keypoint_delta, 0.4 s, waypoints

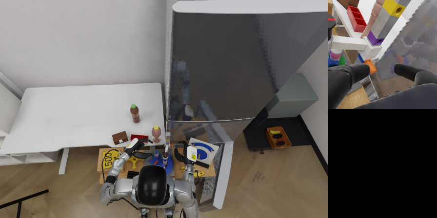R 123 1173 432, -63 41 66, 47 -47 74, 38, tips -19 94 191, -19 147 197, -18 100 111, -38 101 107, -57 105 101. L -63 1143 407, 99 17 -4, 6 -12 99, 62, tips 10 82 196, 11 160 199, 12 102 112, 31 108 109, 50 113 101. Camera 1278, 2 85 53, 100 -2 0

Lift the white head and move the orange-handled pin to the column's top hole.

R458482507573570492532557488 L583492532498542386431530413i500500500
